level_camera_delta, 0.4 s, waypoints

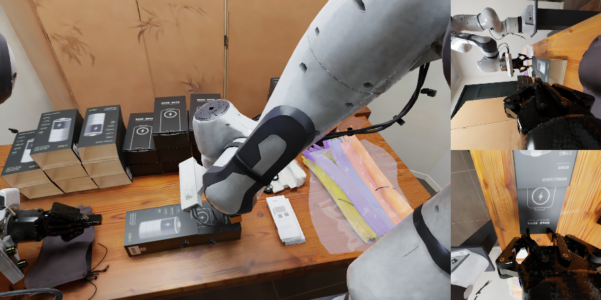R 25 655 428, 14 99 2, -18 0 98, 50. L -304 601 369, 97 13 18, -12 99 -3, 4. Camera 720, 0 70 71, 100 0 0

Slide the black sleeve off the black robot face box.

R500500500500500500501 L501501500500500501527
